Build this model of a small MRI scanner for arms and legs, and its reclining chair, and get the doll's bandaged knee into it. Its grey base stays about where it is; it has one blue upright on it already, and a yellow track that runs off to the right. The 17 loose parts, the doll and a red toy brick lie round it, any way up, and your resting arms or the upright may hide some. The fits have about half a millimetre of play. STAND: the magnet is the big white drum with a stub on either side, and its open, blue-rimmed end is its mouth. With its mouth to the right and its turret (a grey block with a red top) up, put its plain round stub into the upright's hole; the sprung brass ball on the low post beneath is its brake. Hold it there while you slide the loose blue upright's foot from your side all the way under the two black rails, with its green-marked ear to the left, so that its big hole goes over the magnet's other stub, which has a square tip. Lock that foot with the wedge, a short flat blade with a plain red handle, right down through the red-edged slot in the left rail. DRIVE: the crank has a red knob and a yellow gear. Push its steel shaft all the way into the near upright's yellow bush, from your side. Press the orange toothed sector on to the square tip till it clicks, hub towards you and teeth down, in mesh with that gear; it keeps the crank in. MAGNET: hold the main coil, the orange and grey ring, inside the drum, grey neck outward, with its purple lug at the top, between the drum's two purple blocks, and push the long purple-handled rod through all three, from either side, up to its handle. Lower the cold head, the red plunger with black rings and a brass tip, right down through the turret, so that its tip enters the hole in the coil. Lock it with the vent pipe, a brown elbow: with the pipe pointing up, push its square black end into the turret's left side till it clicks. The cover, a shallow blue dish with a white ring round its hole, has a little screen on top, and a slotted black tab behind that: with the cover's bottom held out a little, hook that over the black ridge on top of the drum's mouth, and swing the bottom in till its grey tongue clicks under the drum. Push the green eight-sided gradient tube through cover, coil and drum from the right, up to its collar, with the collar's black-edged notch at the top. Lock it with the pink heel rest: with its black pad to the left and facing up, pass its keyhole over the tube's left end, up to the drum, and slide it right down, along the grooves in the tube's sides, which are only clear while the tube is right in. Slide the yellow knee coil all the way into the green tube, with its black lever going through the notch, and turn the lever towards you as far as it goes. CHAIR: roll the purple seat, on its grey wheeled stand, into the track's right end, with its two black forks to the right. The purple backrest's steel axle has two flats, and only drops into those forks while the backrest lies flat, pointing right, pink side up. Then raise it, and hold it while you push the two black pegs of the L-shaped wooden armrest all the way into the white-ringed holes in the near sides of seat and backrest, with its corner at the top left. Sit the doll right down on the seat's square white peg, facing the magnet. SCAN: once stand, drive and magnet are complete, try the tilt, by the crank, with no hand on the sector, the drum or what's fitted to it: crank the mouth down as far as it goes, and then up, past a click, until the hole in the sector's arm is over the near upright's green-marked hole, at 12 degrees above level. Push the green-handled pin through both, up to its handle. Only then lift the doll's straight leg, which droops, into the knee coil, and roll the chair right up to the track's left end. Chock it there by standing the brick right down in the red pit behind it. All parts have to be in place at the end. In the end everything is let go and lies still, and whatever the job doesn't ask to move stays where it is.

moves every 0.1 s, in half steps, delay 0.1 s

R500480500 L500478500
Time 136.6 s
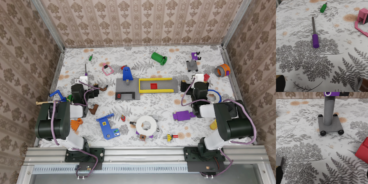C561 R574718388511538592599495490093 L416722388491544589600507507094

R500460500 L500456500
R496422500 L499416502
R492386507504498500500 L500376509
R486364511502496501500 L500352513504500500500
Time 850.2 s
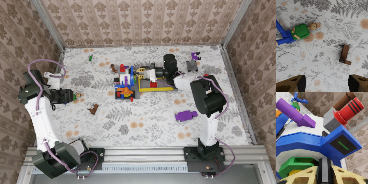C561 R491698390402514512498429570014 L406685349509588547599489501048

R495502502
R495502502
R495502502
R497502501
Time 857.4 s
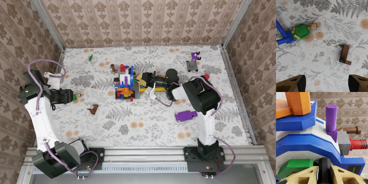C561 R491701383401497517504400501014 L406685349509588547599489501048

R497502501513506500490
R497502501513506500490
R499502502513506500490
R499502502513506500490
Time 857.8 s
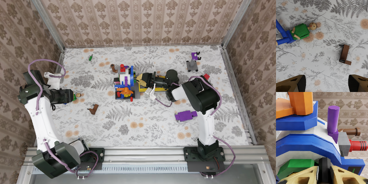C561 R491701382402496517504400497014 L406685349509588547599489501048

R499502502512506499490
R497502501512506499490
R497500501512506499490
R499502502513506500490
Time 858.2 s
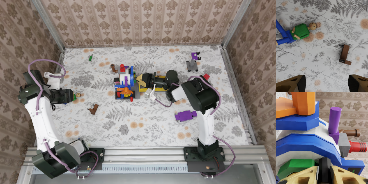C561 R491701382402495517504400494014 L406685349509588547599489501048

R499502502513506500490
R499500502513506500490
R499500502512506499490
R499500502512506499490
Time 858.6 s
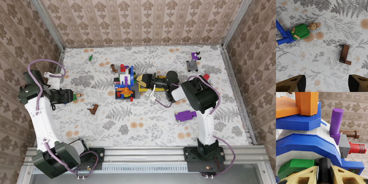C561 R491702382402494516504401489014 L406685349509588547599489501048

R499500502512506499490
R499500502512506499490
R499502502512506499490
R499502502513506500490
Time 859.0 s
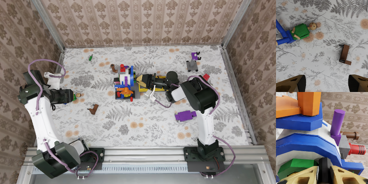C561 R491702382402494516504401487014 L406685349509588547599489501048

R499502502513506500490
R499502502513506500490
R499502502513506500490
R497502501516506499490
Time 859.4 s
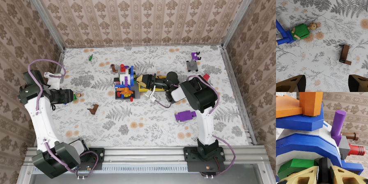C561 R491702382402493516505401485014 L406685349509588547599489501048

R497502501516506499490
R497502501518506500490
R497502501519508498490
R497502501519508498490
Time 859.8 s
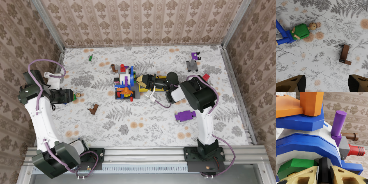C561 R491702381402492516505402484014 L406685349509588547599489501048

R497502501517506497490
R497502501517506497490
R497502501517506497490
R497502501517506497522
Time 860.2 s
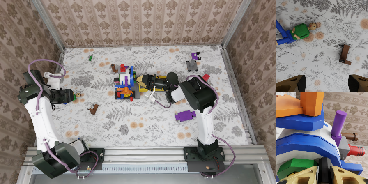C561 R491702381402492516506402483014 L406685349509588547599489501048

R497502501517506497522
R499504502512506497517
R505508503
R509510504
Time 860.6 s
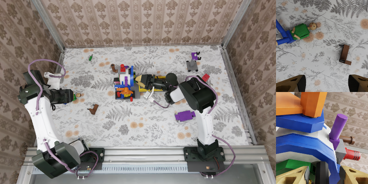C561 R490701381402490517505404473034 L406685349509588547599489501048

R509510504492502498500
R524512500492502498500
R533512496492500498500
R539510497494500499500
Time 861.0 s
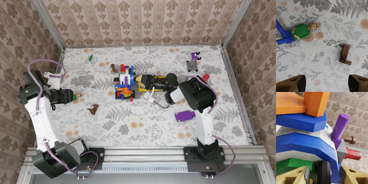C561 R491703381402491519504404473034 L406685349509588547599489501048

R537498496
R530492488499494502500
R524490483499492502500
R520488481499490502500
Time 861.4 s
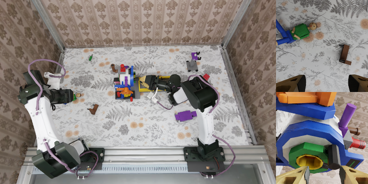C561 R496705383403492523502403475034 L406685349509588547599489501048

R520486481499490502500
R521484479499488502500
R518482480499488502500
R511478481501488503500
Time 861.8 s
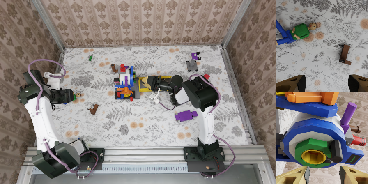C561 R499706382403493524501403475034 L406685349509588547599489501048

R507476481500490504500
R504476482500490504500
R504478482499490502500
R503480484499490502500
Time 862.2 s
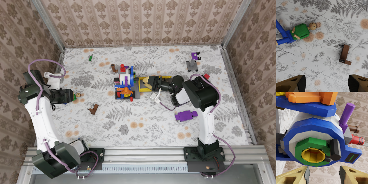C561 R500706382403492523502403475034 L406685349509588547599489501048

R504480486499492502500
R502480492501494503500
R501486494
R501492498
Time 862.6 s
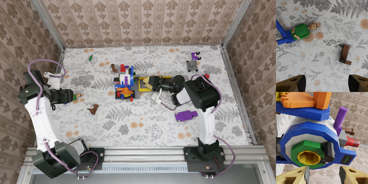C561 R500704380402492519503403476034 L406685349509588547599489501048

hold
hold
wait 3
R520494523503510499500
R541488544504520500500
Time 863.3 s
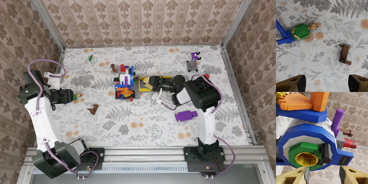C561 R500703380402491518504403476034 L406685349509588547599489501048

R560484560506528501500
R568484568507532499500
R567486569505534498500
R543490554504526497500
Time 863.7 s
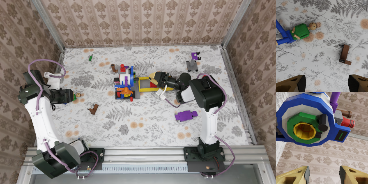C561 R510700387405490529502404472034 L406685349509588547599489501048

R546492553504528497500
R553492556504530497500
R568488566504534497500
R558488559504530497500
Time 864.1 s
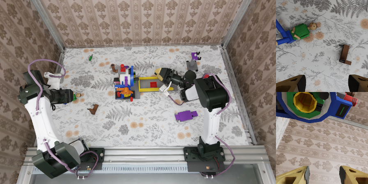C561 R518698393409489540498405470034 L406685349509588547599489501048

R560486555506530496500
R562482556506530496500
R575478560506534496500
R563480554506530496500
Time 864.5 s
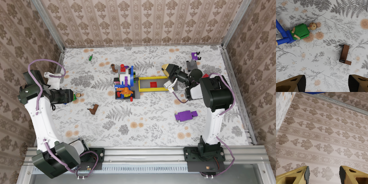C561 R529696400415489551493405469034 L406685349509588547599489501048

R563478550506530496505
R565478549506530496505
R580474551509532495500
R568476548508528497500
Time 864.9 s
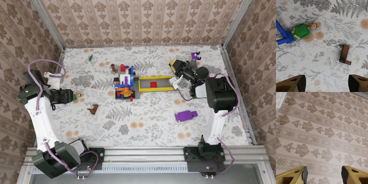C561 R539693405422489562488406468039 L406685349509588547599489501048

R568474543507528494500
R570474540507528494500
R583468539507532494500
R571472536507528494500
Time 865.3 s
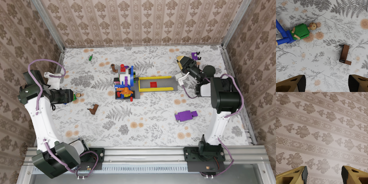C561 R552689410431487571482407467039 L406685349509588547599489501048

R570472533507528494500
R573468532507528494500
R587464532510532494500
R573466528509528495500
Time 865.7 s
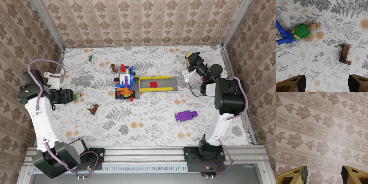C561 R561686412439487578478408467039 L406685349509588547599489501048

R571464523510526494500
R573462519508526493500
R586454519510530494500
R573460519508526493500
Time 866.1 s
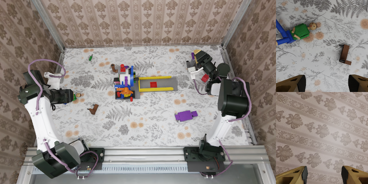C561 R573682413448485584472410466039 L406685349509588547599489501048

R570458516508526493506
R572458512508524493506
R584450509510528494500
R571456509510524494500
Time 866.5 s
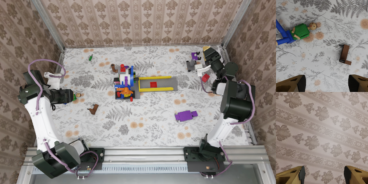C561 R584676413456482588467412466044 L406685349509588547599489501048

R582442499511528492500
R596428493512530488500
R612402478516534485500
R615388468518534484500
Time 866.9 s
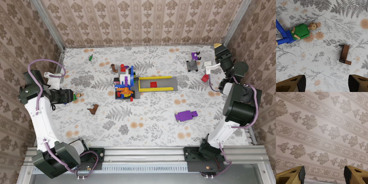C561 R597668411466479592460415466044 L406685349509588547599489501048

R597384460518530484505
R583386455517524484505
R562384450513518482500
R547382443511512481500
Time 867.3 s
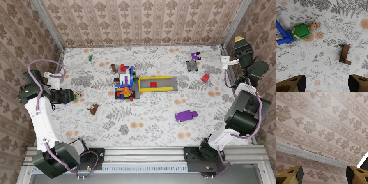C561 R613649402479470593447423463049 L406685349509588547599489501048

R519378436509502482500
R502380435506496483500
R476390440495484491500
R458398445487472500500
